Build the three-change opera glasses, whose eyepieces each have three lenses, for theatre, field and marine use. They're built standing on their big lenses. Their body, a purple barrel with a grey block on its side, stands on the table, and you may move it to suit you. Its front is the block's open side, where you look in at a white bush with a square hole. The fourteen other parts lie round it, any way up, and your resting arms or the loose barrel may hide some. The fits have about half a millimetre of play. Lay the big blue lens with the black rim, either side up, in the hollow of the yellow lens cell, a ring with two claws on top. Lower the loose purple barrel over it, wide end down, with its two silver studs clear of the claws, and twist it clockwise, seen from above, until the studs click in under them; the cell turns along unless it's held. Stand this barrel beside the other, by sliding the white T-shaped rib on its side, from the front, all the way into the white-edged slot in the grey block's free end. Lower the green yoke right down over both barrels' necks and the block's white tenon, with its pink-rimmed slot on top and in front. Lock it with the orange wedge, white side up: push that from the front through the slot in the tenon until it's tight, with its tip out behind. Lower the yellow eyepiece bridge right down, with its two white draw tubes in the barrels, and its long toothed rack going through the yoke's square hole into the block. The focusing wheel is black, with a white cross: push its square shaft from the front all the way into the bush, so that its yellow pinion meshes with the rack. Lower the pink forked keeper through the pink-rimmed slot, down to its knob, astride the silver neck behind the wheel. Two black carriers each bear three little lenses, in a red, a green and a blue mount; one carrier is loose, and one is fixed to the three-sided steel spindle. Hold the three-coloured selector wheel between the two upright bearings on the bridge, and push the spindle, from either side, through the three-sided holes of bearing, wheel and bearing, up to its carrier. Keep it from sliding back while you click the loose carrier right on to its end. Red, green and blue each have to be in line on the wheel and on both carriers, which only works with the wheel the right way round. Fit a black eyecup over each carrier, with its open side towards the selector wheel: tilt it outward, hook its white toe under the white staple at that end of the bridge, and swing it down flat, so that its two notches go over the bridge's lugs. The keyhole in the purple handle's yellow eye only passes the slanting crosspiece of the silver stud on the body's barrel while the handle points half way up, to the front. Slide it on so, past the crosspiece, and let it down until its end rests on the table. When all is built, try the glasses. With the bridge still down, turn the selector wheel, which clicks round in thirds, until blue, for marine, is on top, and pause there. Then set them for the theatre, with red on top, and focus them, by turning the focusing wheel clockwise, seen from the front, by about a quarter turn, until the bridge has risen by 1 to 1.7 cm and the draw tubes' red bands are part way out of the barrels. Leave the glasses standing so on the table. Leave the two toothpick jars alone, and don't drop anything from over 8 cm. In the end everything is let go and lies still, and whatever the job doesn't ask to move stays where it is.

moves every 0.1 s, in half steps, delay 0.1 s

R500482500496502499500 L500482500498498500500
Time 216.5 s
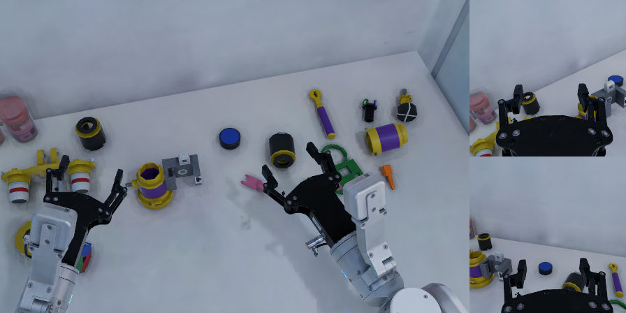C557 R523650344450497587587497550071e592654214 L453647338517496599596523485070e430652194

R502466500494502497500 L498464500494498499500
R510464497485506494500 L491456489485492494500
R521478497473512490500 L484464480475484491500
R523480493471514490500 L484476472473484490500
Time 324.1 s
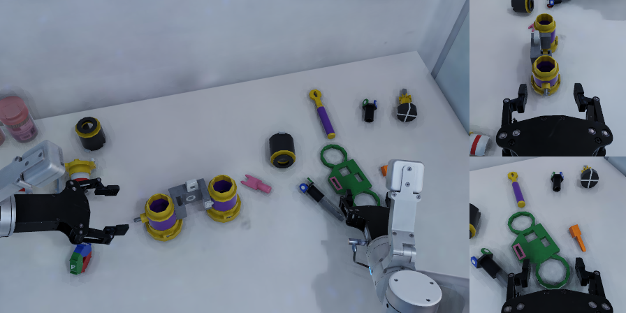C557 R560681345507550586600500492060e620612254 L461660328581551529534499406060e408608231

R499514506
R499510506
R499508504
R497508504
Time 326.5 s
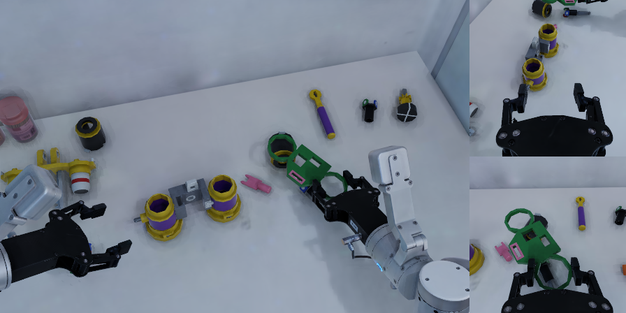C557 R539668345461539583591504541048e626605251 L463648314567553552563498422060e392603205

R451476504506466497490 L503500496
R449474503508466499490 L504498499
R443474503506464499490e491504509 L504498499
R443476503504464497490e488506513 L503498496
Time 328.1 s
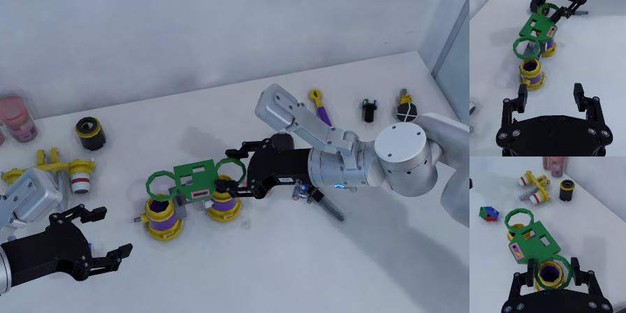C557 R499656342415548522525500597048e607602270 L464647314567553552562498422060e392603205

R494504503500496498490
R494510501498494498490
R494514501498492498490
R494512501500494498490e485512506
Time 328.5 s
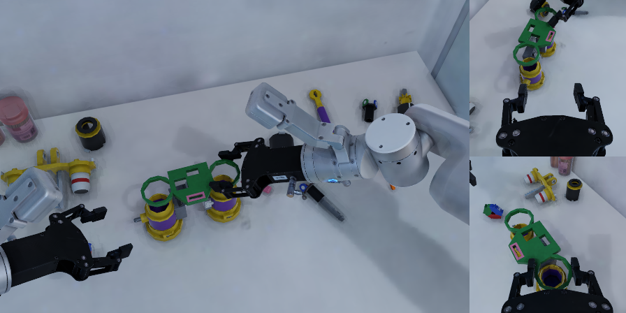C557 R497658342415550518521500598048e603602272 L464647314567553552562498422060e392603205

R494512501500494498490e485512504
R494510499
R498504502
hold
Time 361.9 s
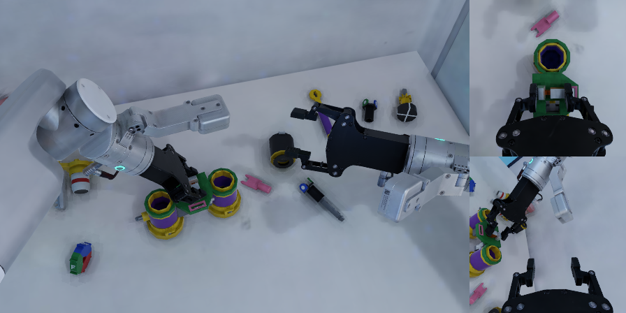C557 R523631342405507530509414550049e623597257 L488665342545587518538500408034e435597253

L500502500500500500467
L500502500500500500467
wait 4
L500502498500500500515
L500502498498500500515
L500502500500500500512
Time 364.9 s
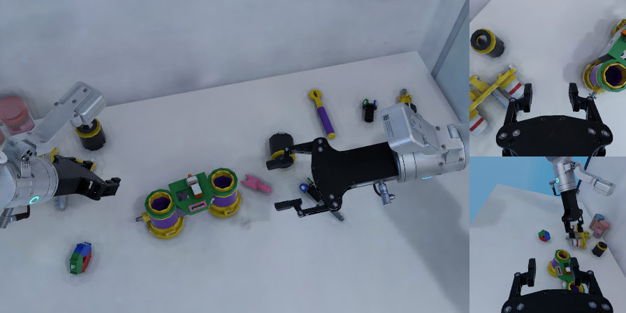C557 R516631321403521486481474595046e617594264 L450661343525581552587505451047e409610232

R487500474470488498500 L441510500504470497500
R488502480480492497500 L454512496502480498500e485506478
R488500482482492500500 L458510497503480496500e484502480
R489500472470488498500 L436508500506470499500
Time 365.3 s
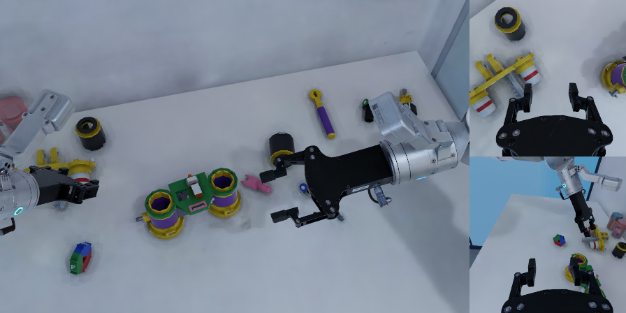C557 R514631315405518474473494596046e615596266 L438663343515579560596504471047e407614227

R488504480480492497500 L452508498504480499500
R493504495 L458512497502480498500
L441508500504470497500
L458510499503480496500e494504487
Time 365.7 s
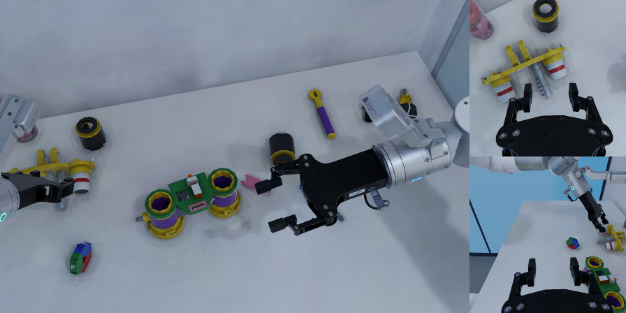C557 R513631314406517471471499596046e613596267 L428664343505577564599504487047e406617224

L456514498503480496500e493502489
L439512502504472501500
L452514500502478498500
L467518502503484496500
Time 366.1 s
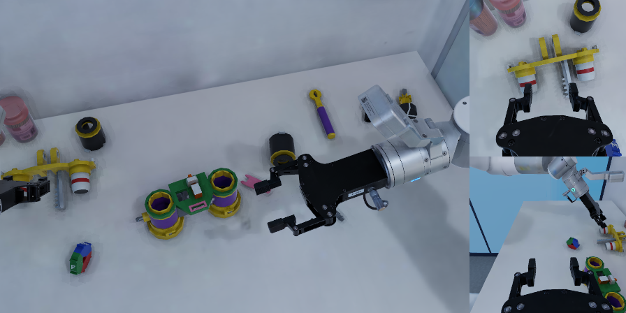C557 R513631314406517471471500596046e613596267 L419667343496575566600502503047e406620221

L467518504502482498500
L469518502502484498500
Re497490504 L479514503502488498500
Re497488506 L484510502500492500500
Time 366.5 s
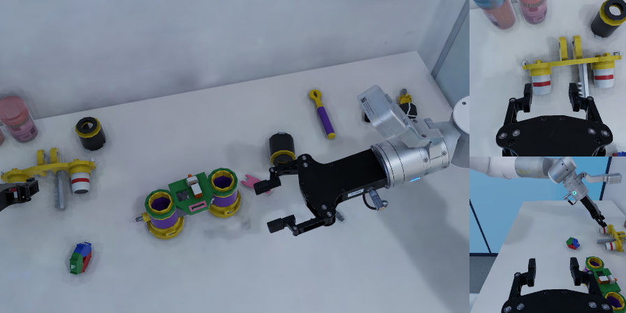C557 R513632314406517471471500596046e613596267 L413670343490574566599501513047e407622221

L492512503500494498500
L493512505500494498500
L493514505500494500500
L493512505500494500500
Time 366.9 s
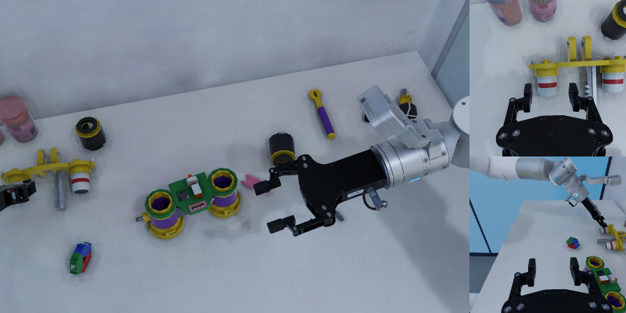C557 R513632314406517471471500596046e613595267 L412672344488574566599501517047e408623222

L494514503500494500500
L494512503
L496506501
hold
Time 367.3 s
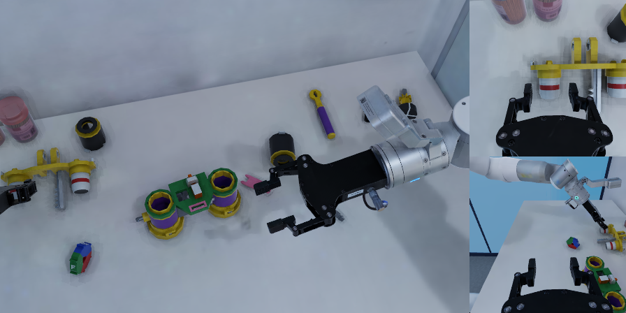C557 R513632314406517471471500596046e613595267 L411674345486574566598501519047e410624222

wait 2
L499514506500498498500
L498526512
L499526508
L497520506
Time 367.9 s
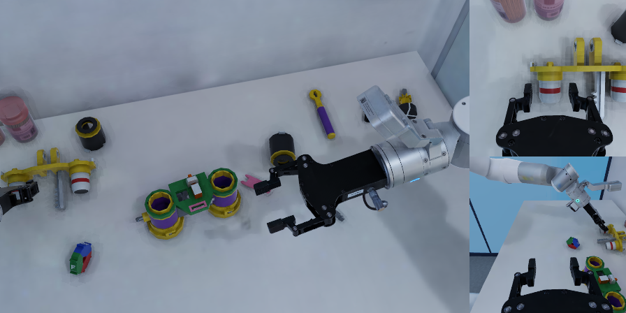C557 R513632314406517471471500596046e613595267 L411678346487574566598500520047e411624224

L497516508
L497514506
L499512506
L497512506
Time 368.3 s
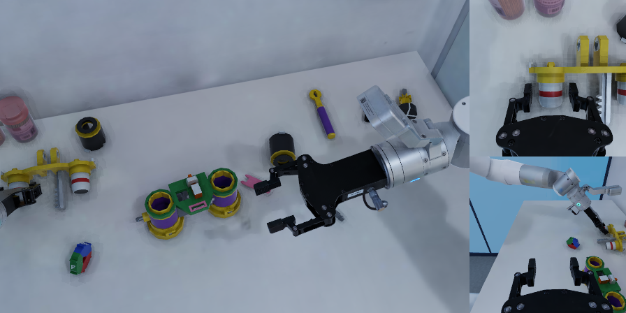C557 R513632314406517471471500596046e613595267 L411682348487574566598500520047e412625225

L499508504
L497506504
L499508506
L499506504500500500460
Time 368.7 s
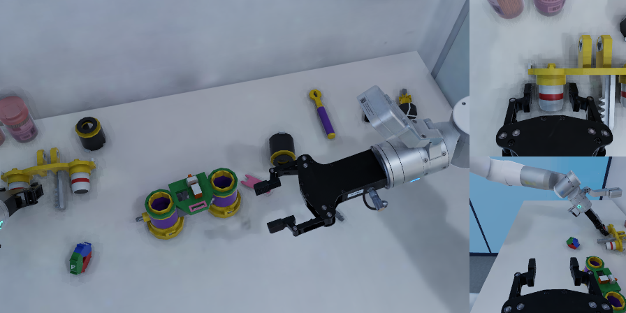C557 R513632314406517471471500596046e613595267 L410683348487574566598500520047e413625225

L500500500500500500460
L498498500500500500466
L500498502500500500471
L500498502500500500471
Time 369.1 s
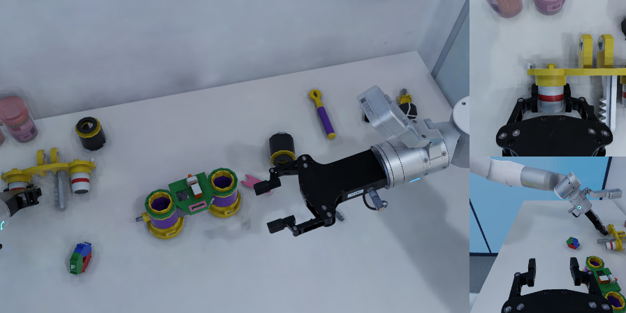C557 R513632314406517471471500596046e613595267 L410684348487574566598500520030e413625226

L500498500500500500471
L500498500
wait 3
R488502496 L502478500502504498490
R477504493 L502458500502506498490
R470506486 L519444496509516495490
R472508486 L541442491515528492490
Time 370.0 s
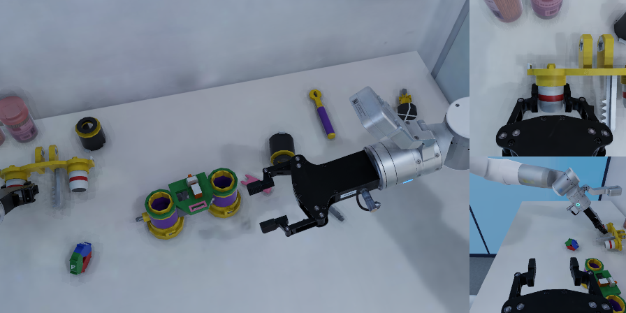C557 R509632313405517472472499596046e612595268 L413677348493573568599497513030e410623223

R483506490 L525468491511518495490
R495504493 L530480486509516495490
R500502498 L555476483513526492490
L536484487511518495490
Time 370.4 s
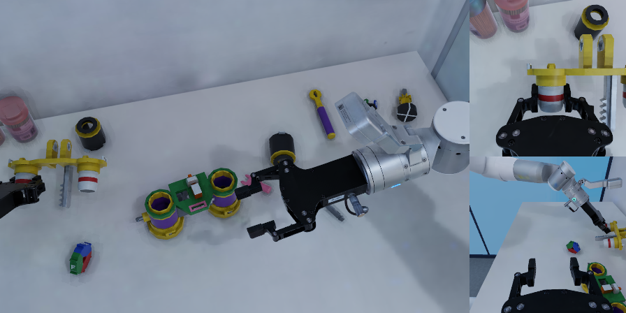C557 R507632312406517472471499596046e611595268 L423669345510565575599491495030e405621217

L534488484509518495490
R500502498 L555482481513528494490
L538488485509518495490
L536490485509518495490
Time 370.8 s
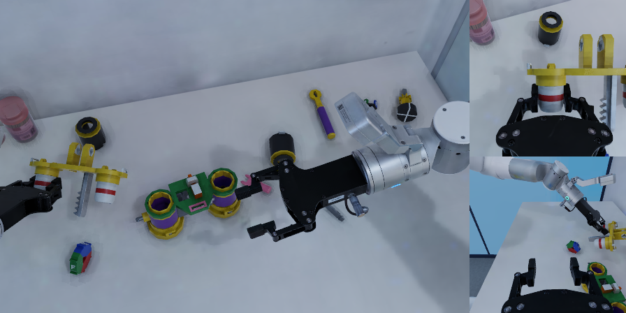C557 R507632312406517472471500596046e611595268 L430667343522560577597488481030e402620213

L557482481513526492490
L538488485509518495490
L538490485509518495490
L555480481513526492490
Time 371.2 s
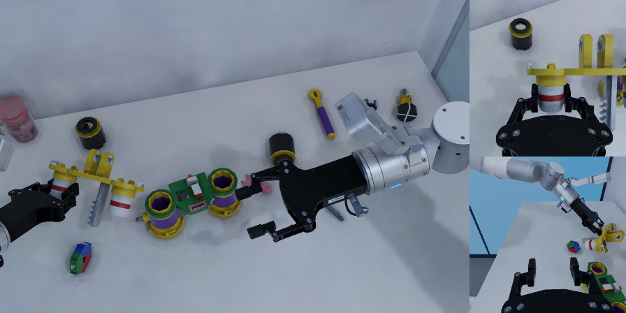C557 R507632312406517471471500596046e611595268 L439663340537552577593486465030e401620211

L540488485509518495490
L538490485509518495490
L557482481513528492490
Re497490504 L538490487509518495490
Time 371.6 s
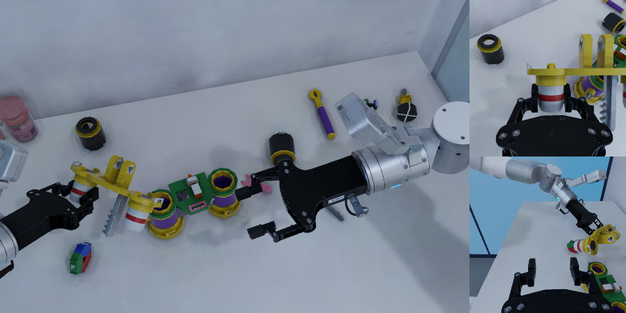C557 R507633312406517471471500596046e611595268 L451659336553543573584485447030e400620210

Re497488504 L536490489509516495490
L555482481513526492490
L540490487509518493490
L536490489509518495490
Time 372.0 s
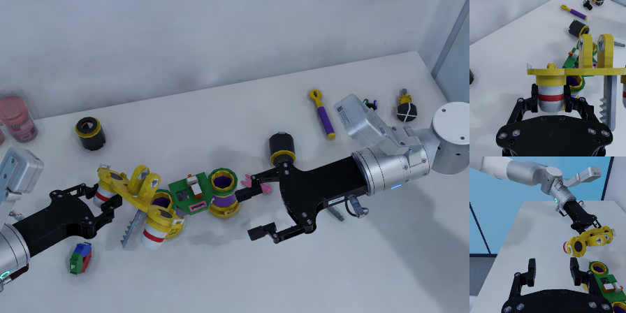C557 R507633312406517471471500596046e611594269 L459657333564536567575486436030e401621211

L553482483513526494490
L540488489509518495490e513516510
L540488489509518493490e517516512
L555480483513526490490
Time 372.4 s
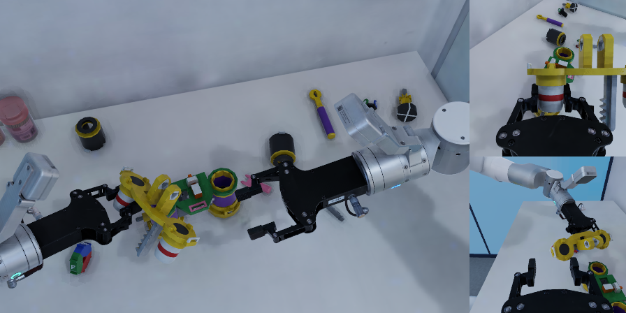C557 R507633312406517471471500596046e611594269 L468653330576528559563488423030e403622213

L540488489509518495490
L540486489509518495490
L548482484511524491490
L540488489509518493490
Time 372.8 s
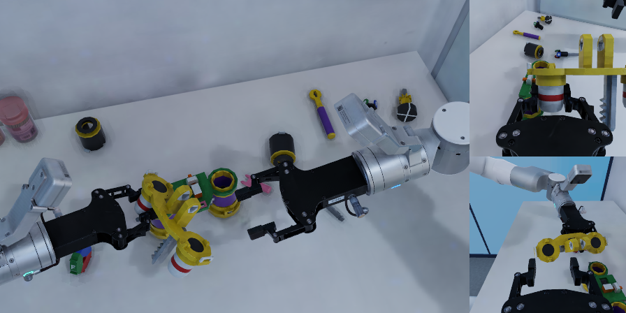C557 R507633312406517471471500596046e611594269 L479650326586519546549492413030e406624217

L531490492507514495490
L532488490509516495490
L533488492508514497490
L525492495504510497490
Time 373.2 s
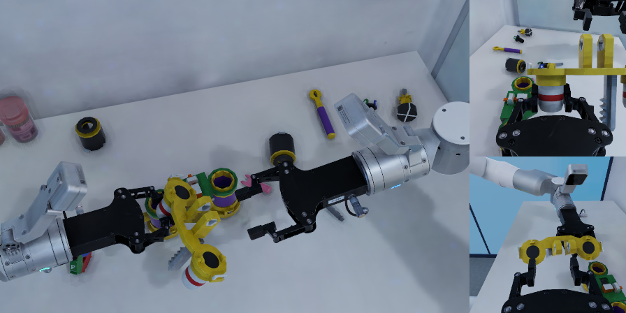C557 R507633312406517471471500596046e611594269 L485648324591514538539496408030e409625221

L515494496503508496490
L512496498502506498490
L512494498504506499490
L515494496504506497490
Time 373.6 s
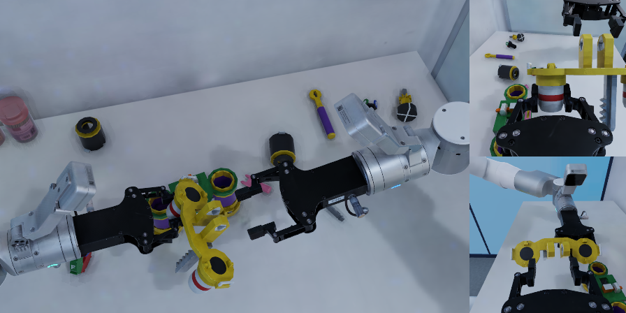C557 R507633312406517471471500596046e611593269 L488646323594512533534497406030e411625223

Re496490503 L515496496503506496490
Re496490503 L515496496502506498490
L512496498502504498490
L506498499
